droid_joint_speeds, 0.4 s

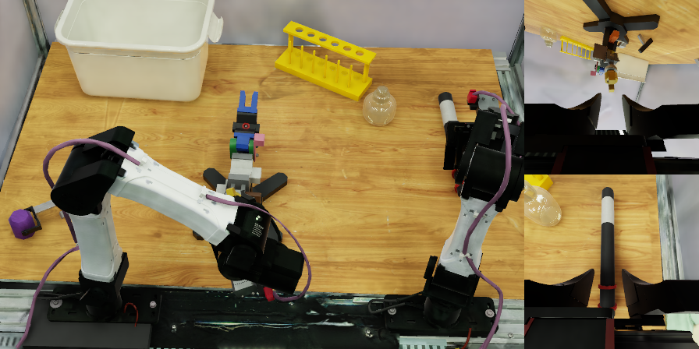R joints -21 91 31 26 -18 -12, 367 -397 49, 85 1 -53, 0 -100 0, 53. L joints -100 92 62 -76 -53 54, 116 74 182, 82 4 -58, -21 95 -23, 42. Camera -668 0 1199, 64 2 -77, 3 -100 0

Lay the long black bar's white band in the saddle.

[0.02, 0.18, 0.00, 0.19, 0.00, 0.00, 0.40, 0.00, 0.00, 0.00, 0.00, 0.00, 0.00, 0.53]
